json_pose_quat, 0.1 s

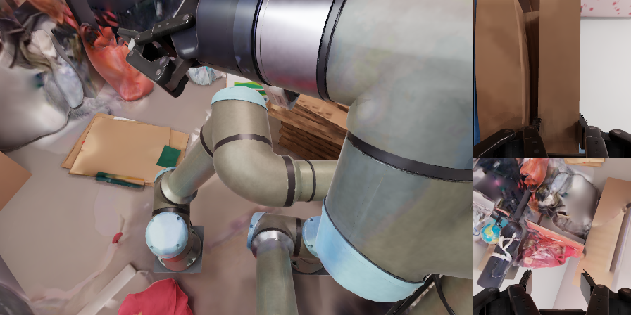R 85 127 1027, 57 76 -30, -81 46 -35, 60. L 427 -440 586, 94 -34 -8, 8 0 100, 40. Camera -181 31 1202, 49 -1 -87, 1 -100 1
{"right": {"position": [0.085, 0.127, 1.027], "rotation": [0.567, -0.492, 0.641, 0.161], "gripper": 0.060}, "left": {"position": [0.427, -0.440, 0.586], "rotation": [0.561, 0.598, 0.428, 0.381], "gripper": 0.040}}

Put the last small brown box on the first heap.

{"right": {"rotation": [0.567, -0.491, 0.641, 0.162]}, "left": {"position": [0.428, -0.440, 0.589], "rotation": [0.561, 0.597, 0.428, 0.381], "gripper": 0.001}}
